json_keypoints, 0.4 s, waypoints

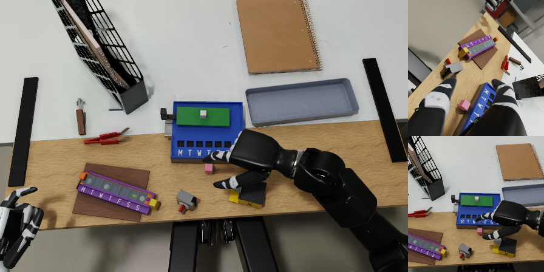R 392 38 142, -3 81 -58, 72 42 55, 48, tips 10 36 211, 15 97 204, -3 54 137, -25 64 135, -47 75 135. L 327 377 154, 50 -70 51, 86 48 -19, 47, tips 6 40 185, 16 139 185, 25 88 133, 47 95 126, 69 106 120. Camera 119 51 891, 42 0 -91, -1 -100 0
{"right": {"points": [394.9, -59.6, 212.2, 367.2, 23.4, 123.3, 416.1, 51.9, 160.6], "thumb": [9.9, 36.2, 210.5], "index": [14.9, 97.4, 203.5], "middle": [-2.6, 54.5, 137.4], "ring": [-25.4, 63.6, 135.4], "little": [-47.4, 74.8, 135.2]}, "left": {"points": [267.1, 460.7, 92.2, 356.4, 393.5, 147.3, 298.6, 361.1, 160.2], "thumb": [5.6, 40.2, 185.5], "index": [15.6, 138.7, 185.4], "middle": [25.2, 88.3, 133.3], "ring": [47.0, 95.1, 125.7], "little": [68.8, 106.4, 120.1]}}

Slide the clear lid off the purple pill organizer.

{"right": {"points": [393.5, 21.6, 239.6, 359.2, 57.8, 125.6, 395.0, 107.2, 149.3]}, "left": {"points": [267.2, 461.0, 93.1, 354.8, 392.7, 148.9, 299.6, 362.0, 160.8]}}
